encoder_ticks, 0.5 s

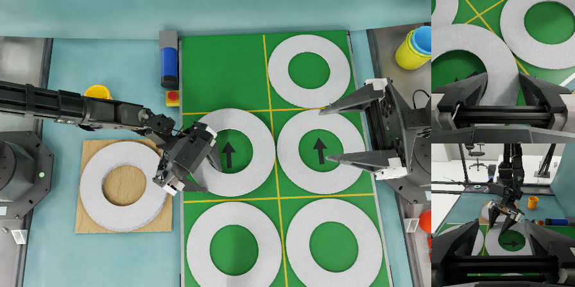R joints 1 -55 70 -3 -8 1, -7 -183 273, -3 99 -12, 100 3 2, 67. L joints 9 14 32 -77 30 111, -30 13 69, -41 -58 -71, -80 59 -3, 48. Camera -160 -4 769, 28 0 -96, -4 -100 -1
2062,1421,2848,2019,1954,2063,67,2152,2208,2417,1176,2390,3313,48

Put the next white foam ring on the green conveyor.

2062,1421,2848,2019,1954,2063,67,2152,2244,2420,1131,2385,3369,37
